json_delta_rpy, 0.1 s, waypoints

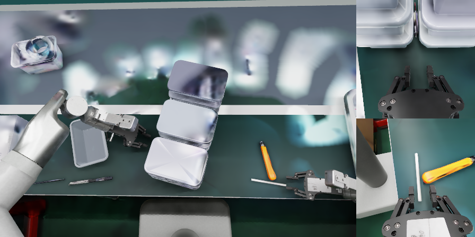R 258 -344 48, 13 84 -52, 99 -16 0, 26. L 395 147 51, -18 -73 -66, -97 24 0, 29. Camera 172 -8 849, 36 4 -93, 3 -100 -4

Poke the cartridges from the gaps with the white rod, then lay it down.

{"right": {"position": {"x": -7.2, "y": 0.5, "z": -6.7}, "rotation": {"roll": 0.2, "pitch": 0.2, "yaw": 0.2}}, "left": {"position": {"x": 1.0, "y": 3.0, "z": 0.2}, "rotation": {"roll": 0.6, "pitch": -0.5, "yaw": 0.4}, "grip": 0.39}}
